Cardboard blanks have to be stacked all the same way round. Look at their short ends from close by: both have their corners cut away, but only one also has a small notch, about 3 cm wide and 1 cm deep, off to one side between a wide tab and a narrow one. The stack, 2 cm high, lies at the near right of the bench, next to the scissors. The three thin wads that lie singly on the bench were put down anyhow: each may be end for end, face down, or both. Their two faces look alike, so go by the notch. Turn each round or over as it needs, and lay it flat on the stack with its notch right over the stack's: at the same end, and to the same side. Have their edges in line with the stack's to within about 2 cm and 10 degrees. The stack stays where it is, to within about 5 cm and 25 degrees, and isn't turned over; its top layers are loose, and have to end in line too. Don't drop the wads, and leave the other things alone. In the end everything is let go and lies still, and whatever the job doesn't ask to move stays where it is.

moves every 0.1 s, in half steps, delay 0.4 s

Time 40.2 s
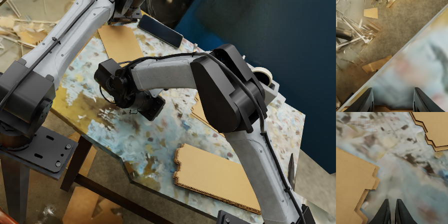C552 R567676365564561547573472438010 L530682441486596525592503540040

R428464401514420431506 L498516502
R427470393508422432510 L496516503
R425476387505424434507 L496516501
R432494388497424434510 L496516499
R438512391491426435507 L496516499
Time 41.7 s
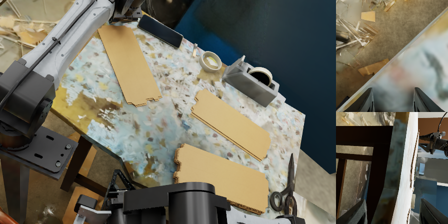C552 R541682309485529595495404528054 L530682443486595528591501542040

R511516494 L497512494
R510512496 L497512492
R504506497 L497512492
L499512492
L499512492
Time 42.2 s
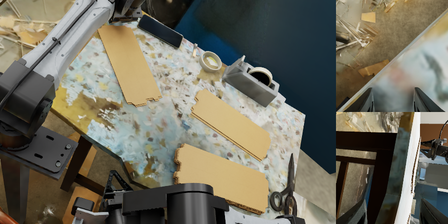C552 R540683308482530594493405530054 L530682444486595528591501542040

L497510492
L497510492
L500510488
L503508483
L504508477
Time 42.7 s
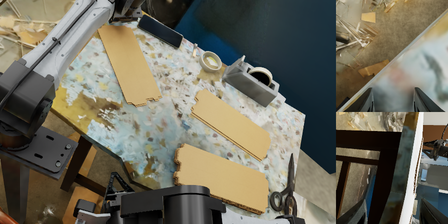C552 R541684308481531593493405530054 L530682444486595529591501542040

L507508470
L512506465494502499500
L519506460493504497500
L526506451491508497500
L531506444489512496500
L538506437485514496500
L543506432483516495500
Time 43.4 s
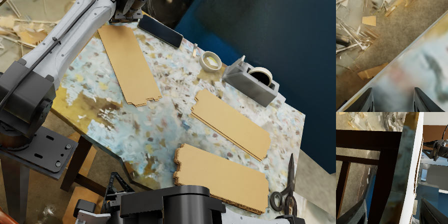C552 R541684308481531593493405530054 L530682444484593532590501543040

L546506427481516493500
L550506424479518494500
L551506422479520494500
L551506420479520494500
L553506418478522492500
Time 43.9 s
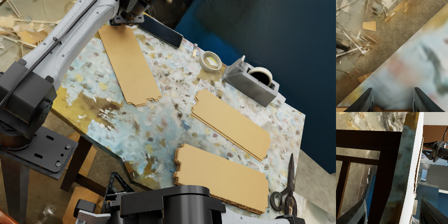C552 R541684308481531593493405530054 L531682441482591537591500543040

L553506420476522492500
L551506420476522492500
L551506420478522492500
L551506418478524492500
L552508416476524492500
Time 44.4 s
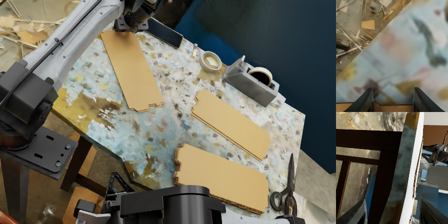C552 R541684308481531593492405530054 L535682436483591538592501538040

L551506418476524492500
L551506418476524492500
L550508416476524492500
L550508414476524492500
L548508412476524492500
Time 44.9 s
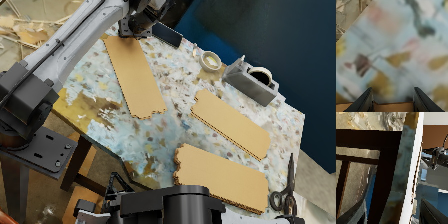C552 R541684308481531593492405530054 L540682431484591539594502533040

L546508413476524492500
L545506411477526494500
L543506411477526494500
L541506412477526494500
L539506412475524494500
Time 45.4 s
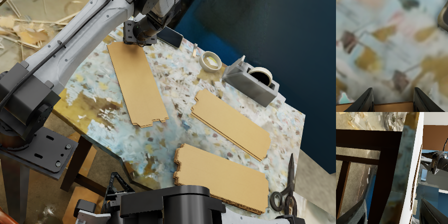C552 R541684308481531593492405530054 L544682425487591540596502527040

L537508412475524494500
L537506412475524496500
L537506408475524496500
L537508408475526496500
L532506407477524496500
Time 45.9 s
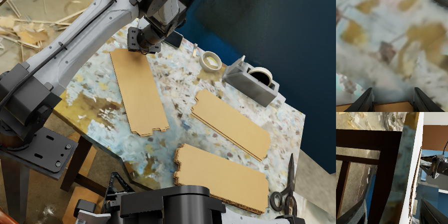C552 R541684308481531593493405530054 L548682419490591541598502520039

L531508409477524496500
L529506408475524496500
L529506410475524496500
L529506408475524496500
L527508408475524498500
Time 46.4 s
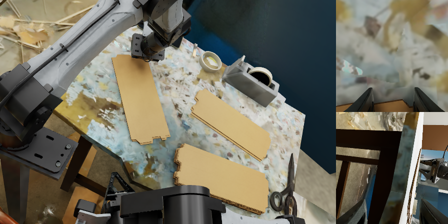C552 R541684308481531593493405530054 L552682413493591541599502513039

L524506406475524498500
L524506406475524498500
L522506405475524498500
L520506407475524498500
L518506407475524498500
